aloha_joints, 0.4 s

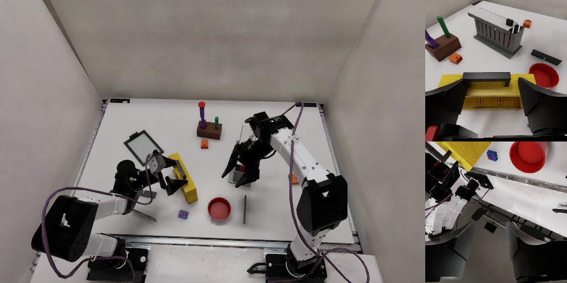R joints 21 102 92 -80 -41 39, 231 -78 220, -23 61 -76, -37 -78 -51, 51. L joints -13 82 19 55 47 5, 294 111 145, 49 -87 -8, -87 -49 1, 86. Camera -127 -36 968, 56 3 -83, 4 -100 -1
[-0.221, 1.423, 0.325, 0.968, 0.827, 0.083, 1.00, 0.364, 1.775, 1.599, -1.403, -0.722, 0.673, 0.59]

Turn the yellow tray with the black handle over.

[-0.221, 1.425, 0.329, 0.975, 0.828, 0.084, 1.00, 0.364, 1.775, 1.598, -1.403, -0.722, 0.673, 0.58]
